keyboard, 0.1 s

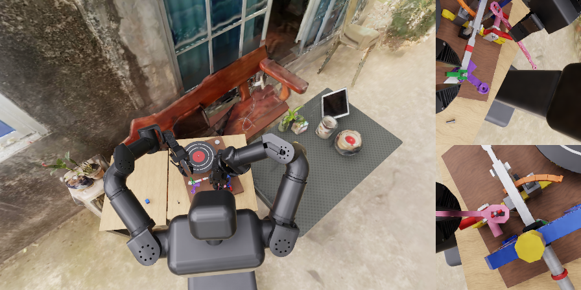R -19 1146 372, -4 98 -18, 98 1 -18, 7. L -179 1102 440, 37 74 -56, -83 -1 -56, 22. Camera 1300, -2 87 49, 100 2 0

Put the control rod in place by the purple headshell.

R> a4 w1 e4 x7
